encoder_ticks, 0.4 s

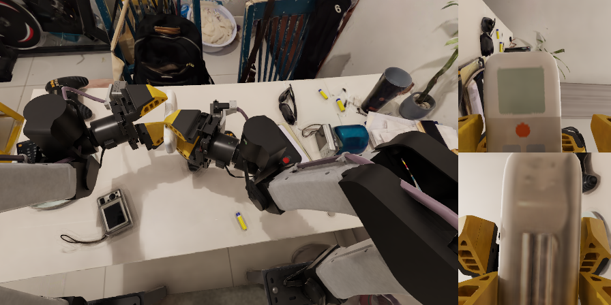R joints 26 96 26 68 -34 90, 317 33 182, 50 87 -2, -3 -1 -100, 54. L joints -5 102 36 64 65 -91, 358 47 188, 34 -94 -1, 5 0 100, 81. Camera 56 -7 578, 44 -14 -88, -15 -98 8
2346,3138,2345,2818,1667,3069,54,1989,3209,2456,2780,2787,1009,81

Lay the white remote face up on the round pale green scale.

2346,3138,2345,2818,1667,3069,47,1980,3232,2463,2778,2767,1010,75
